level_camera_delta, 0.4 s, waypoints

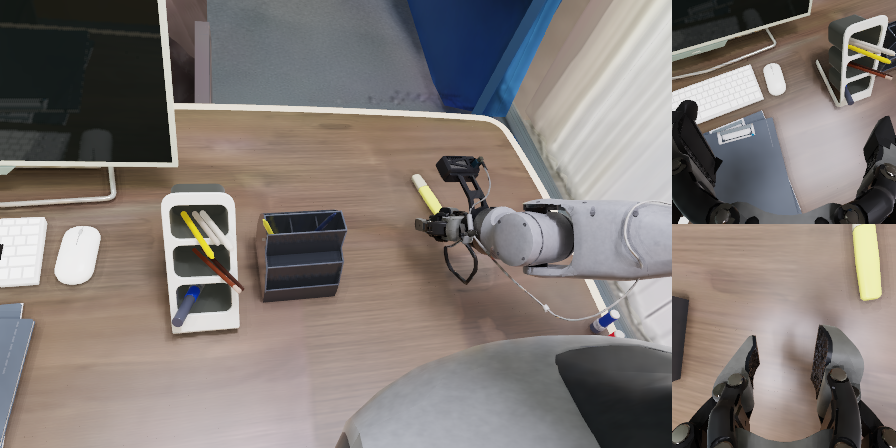R 309 747 572, -35 73 59, 93 18 32, 46. L -300 470 284, 17 56 81, 98 -3 -19, 121. Camera 835, 14 80 58, 98 -18 0

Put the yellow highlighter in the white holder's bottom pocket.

R537515545507495490501
